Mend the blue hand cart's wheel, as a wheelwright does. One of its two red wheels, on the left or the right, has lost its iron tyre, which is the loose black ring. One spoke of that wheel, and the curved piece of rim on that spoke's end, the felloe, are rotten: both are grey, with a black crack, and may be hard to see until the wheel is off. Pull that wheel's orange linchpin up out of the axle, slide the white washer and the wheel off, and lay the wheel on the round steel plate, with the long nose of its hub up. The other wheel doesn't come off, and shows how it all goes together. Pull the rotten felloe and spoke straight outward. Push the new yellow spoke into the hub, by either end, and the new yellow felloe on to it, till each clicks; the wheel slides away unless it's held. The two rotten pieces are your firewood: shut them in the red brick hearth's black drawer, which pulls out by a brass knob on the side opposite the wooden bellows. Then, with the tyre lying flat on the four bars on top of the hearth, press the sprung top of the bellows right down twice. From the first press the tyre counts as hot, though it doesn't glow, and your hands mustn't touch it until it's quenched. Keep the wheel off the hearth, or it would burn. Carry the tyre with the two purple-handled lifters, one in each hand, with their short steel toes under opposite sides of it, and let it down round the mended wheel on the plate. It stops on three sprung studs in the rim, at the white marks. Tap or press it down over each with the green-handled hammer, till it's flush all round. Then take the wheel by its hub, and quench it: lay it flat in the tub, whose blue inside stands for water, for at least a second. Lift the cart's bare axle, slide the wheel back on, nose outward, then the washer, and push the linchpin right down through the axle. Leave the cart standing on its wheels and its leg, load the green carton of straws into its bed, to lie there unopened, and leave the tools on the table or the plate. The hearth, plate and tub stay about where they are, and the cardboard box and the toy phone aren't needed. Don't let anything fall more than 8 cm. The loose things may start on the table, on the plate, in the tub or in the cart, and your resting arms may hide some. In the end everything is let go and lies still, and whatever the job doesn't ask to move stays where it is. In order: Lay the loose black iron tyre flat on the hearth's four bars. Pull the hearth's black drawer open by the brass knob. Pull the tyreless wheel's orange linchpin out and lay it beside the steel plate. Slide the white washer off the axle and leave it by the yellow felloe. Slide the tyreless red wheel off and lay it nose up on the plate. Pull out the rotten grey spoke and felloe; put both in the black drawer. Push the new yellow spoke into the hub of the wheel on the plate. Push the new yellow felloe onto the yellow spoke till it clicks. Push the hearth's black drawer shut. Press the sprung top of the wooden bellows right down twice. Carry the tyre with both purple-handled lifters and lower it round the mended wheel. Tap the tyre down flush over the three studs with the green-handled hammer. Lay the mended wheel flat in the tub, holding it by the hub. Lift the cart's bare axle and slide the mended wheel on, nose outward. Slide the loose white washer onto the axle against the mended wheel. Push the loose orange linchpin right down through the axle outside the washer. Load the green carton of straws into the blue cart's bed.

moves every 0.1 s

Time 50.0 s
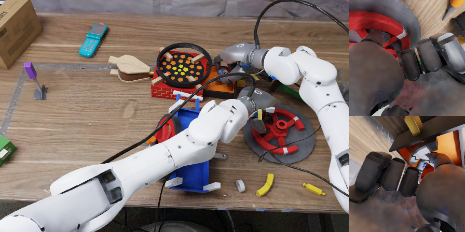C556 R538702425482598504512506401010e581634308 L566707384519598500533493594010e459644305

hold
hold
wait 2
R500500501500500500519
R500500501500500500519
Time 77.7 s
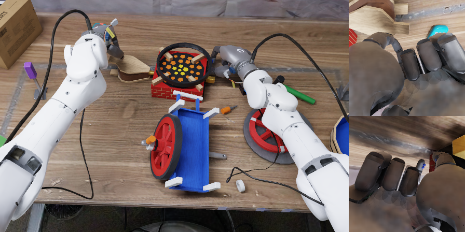C556 R533707442458585532465518408021e569639308 L460691438522597513450499587000e426639310

R520500497
R530492497
R531486497
R525485499
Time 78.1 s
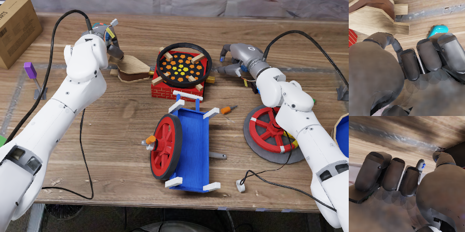C556 R541703440458585532465517408021e575641305 L460691438522597513450499587000e426639310

R518486499
R513487499
R511487500
R510490500
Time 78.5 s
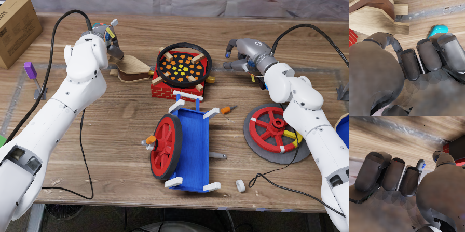C556 R544698439458585532465518408021e579641302 L460691438522597513450499587000e426639310

R509492500
R509493500
R509494500
R509494501
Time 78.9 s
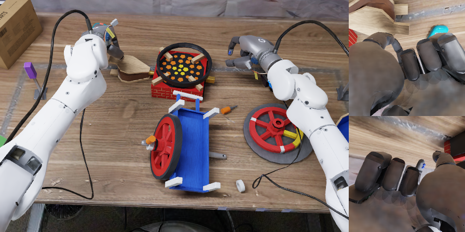C556 R545695439458585532465518408021e581642301 L460691438522597513450499587000e426639310

R508494501
R507496501
R507499501
R506501500
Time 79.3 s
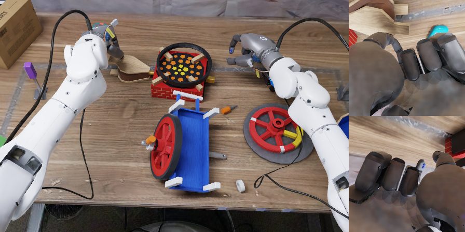C556 R546693439458585532465518408021e581642300 L460691438522597513450499587000e426639310

R506501500
R505501501
R506501501
R506501501
R505501501
R505501501
R505501501
R505501501
R505501501
R505501501
